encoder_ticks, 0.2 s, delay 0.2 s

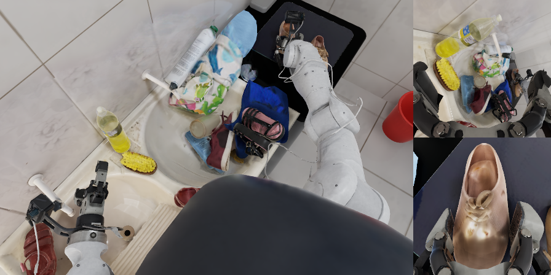R joints -60 -32 95 -32 -36 10 19, 368 -900 28, 45 -74 -51, -86 -51 -2, 80. L joints 64 -80 -68 -118 23 32 -43, 486 -10 247, 69 -69 -23, -27 -53 81, 120. Camera 152 -14 892, 24 -34 -91, -81 -58 0
1369,1688,3130,1680,1637,2165,2260,80,2781,1140,1279,706,2306,2410,1562,120

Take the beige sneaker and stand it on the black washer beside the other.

1381,1679,3123,1701,1633,2159,2247,101,2781,1140,1279,706,2306,2410,1562,120
